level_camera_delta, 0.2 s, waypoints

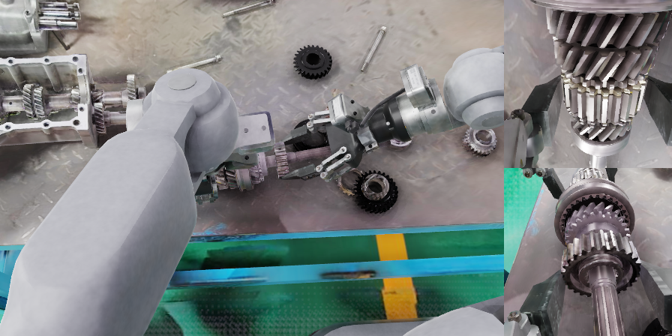R 55 664 321, -85 51 -11, -13 0 99, 57. L -75 681 305, -5 96 26, 16 26 -95, 56. Camera 710, 0 91 42, 100 0 0

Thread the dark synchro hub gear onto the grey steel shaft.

R494500499500500498460 L500500500500500500460
